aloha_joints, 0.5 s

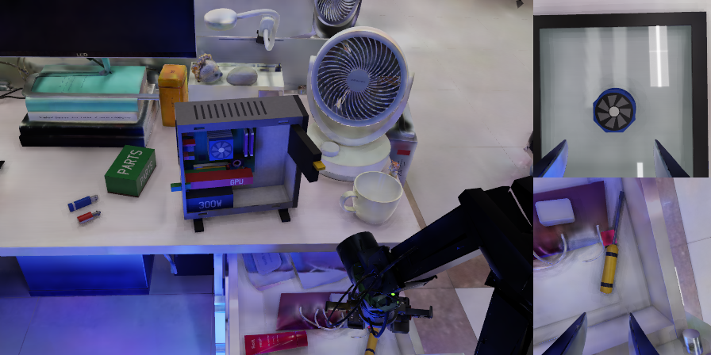R joints 25 99 37 -13 19 28, 278 -230 -40, 34 -20 -92, -10 -98 17, 30. L joints 45 140 134 -65 12 35, 408 668 88, 36 6 -93, 15 -99 -1, 65. Camera -246 -40 699, 77 4 -64, 9 -99 5
[0.790, 2.449, 2.344, -1.132, 0.203, 0.616, 0.74, 0.443, 1.736, 0.650, -0.222, 0.329, 0.497, 0.34]

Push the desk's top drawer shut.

[0.790, 2.449, 2.344, -1.132, 0.203, 0.616, 0.76, 0.490, 1.424, 0.634, -0.661, 0.108, 0.423, 0.00]
